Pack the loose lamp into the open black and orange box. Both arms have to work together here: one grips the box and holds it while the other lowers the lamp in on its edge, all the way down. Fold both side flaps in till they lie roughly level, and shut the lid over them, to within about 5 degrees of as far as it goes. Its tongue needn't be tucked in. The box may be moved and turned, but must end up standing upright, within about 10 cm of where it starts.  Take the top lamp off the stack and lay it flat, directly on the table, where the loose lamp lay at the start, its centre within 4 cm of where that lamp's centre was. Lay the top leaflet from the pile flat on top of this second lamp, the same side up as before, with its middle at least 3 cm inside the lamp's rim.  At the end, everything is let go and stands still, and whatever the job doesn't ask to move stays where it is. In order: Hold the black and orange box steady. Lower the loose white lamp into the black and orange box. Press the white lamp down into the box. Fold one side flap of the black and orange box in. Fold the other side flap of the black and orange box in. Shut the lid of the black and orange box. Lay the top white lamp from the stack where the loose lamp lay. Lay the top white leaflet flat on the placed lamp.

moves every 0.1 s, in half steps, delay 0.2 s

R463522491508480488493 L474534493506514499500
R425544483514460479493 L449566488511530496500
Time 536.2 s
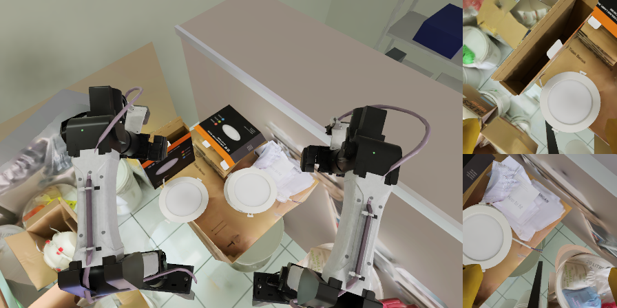C558 R567651338505587549599500489094 L443645350502590544600501494094

R394558473522444469489 L430590480517544494500
R393544478533440464492 L434582489525558495500
R401540488537442462489 L449574501536568495500
R405542497537442462493 L454574506540572494500
R404546502537444462489 L466582513543570491500
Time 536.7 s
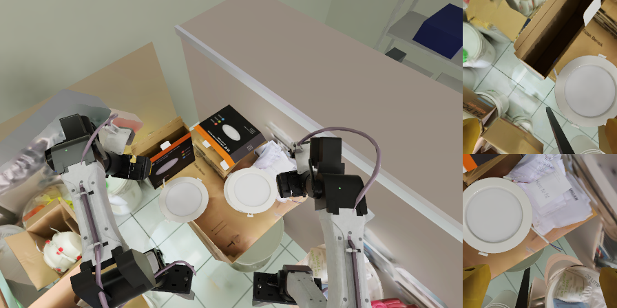C558 R549664331499584555597488521079 L429662345511589544599496484094

R406546499537446464492 L475586518544568487500
R403542498539448463489 L495588526550562483500
R404538500540450465493 L507584531555556478500
R402538500540450467489 L518586537558552475493
R400538501540450469492 L523586540559546471493
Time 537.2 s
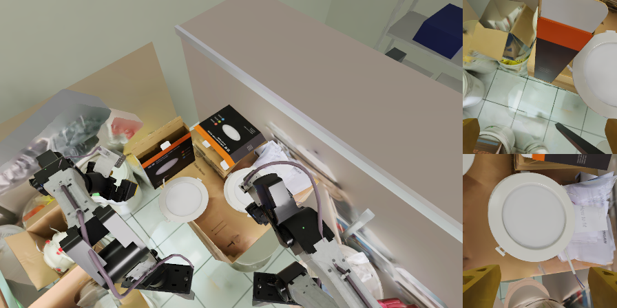C558 R526678326488575565571461558063 L421683345535579550587492452094

R396538499541448471489 L522574538556536474494
R391538496539448471493 L522562534550528477500
R391542496539448471489 L516538529540518485500
R393542496541446473492 L513524524529510490500
R403542498544448476490 L513504516521504492500
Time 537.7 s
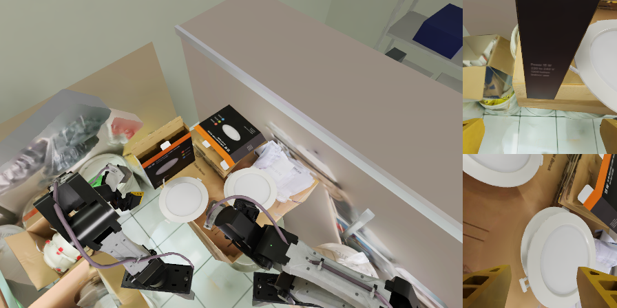C558 R504691321475568569531438572046 L424704349559560555572493431087

R409538497549448480494 L512494510514500489500
R418536499552450483492 L515490505510500488500
R424538498554450485495 L516490501505500487500
R433528500549458492494 L518490498503500485500
R433516502547464498500 L518490498503500485500
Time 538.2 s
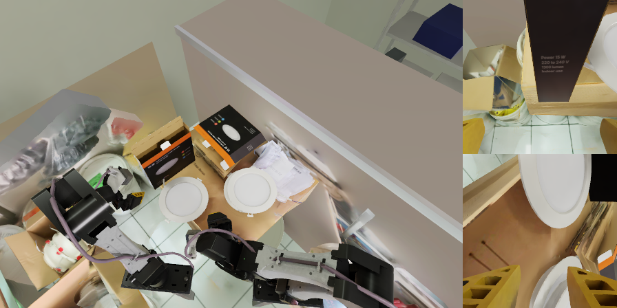C558 R488710317463560571484421559031 L423706352559555559570502429087

R437500503535478509500 L518492496501500485500
R446492503526488515500 L515494495499500488500
R460478504518496517500 L511496496498500492500
R477474507512500516500 L506496499
R487476507508502511500
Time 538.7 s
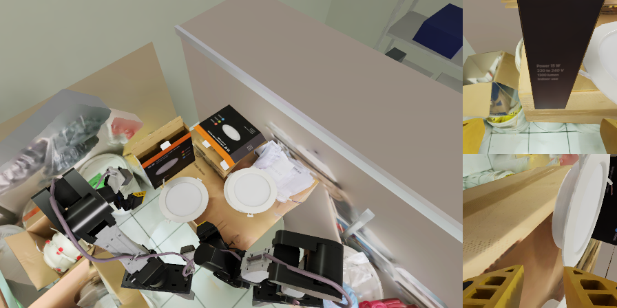C558 R480718316454552572470415543028 L424705351562551560570499429087

R493484506506502507500
R497488505505502505500
R499490504505502503500
R498494502
hold
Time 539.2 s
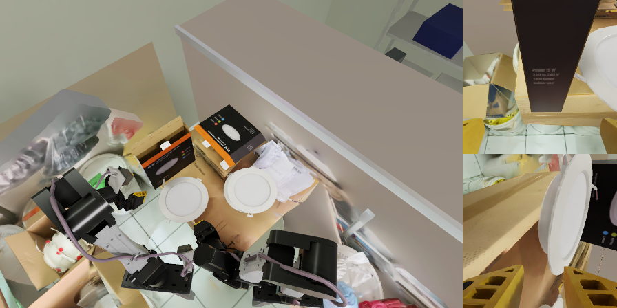C558 R478715317451547574475412540028 L425705351562550560570498429087

hold
hold
hold
R489512517 L517504513507500492491
R478520533 L536506527515500485491
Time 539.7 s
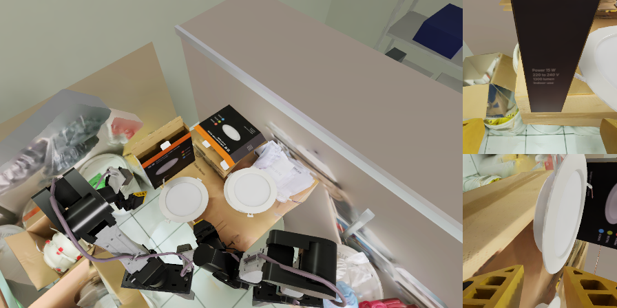C558 R478714317452546575476411538028 L425705351563550560570498429087

R469522545 L551508538520500479486
R459510549499498506500 L550508545522498477490
R455496540501496512500 L532500544519496486484
R460494533500494510500 L517496541517494492489
R467496527497494507500 L501492533514494497462
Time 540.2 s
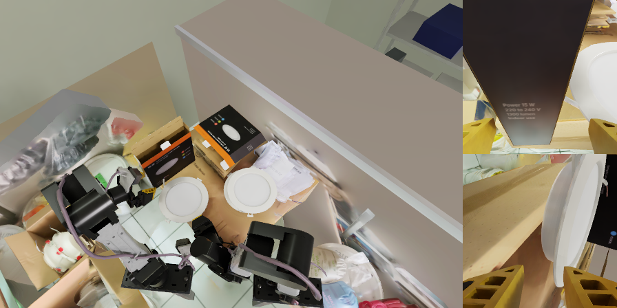C558 R475720324455547576474412539028 L435707355569540561568494427065

R469498527497494505500 L493488524510496500467
R475498519496494503500 L489486517509496502482
R482500510498494502500 L492486512509498502490
R489498504498496502471 L494486511509498502491
R490498502498496502471 L496486509509500502491
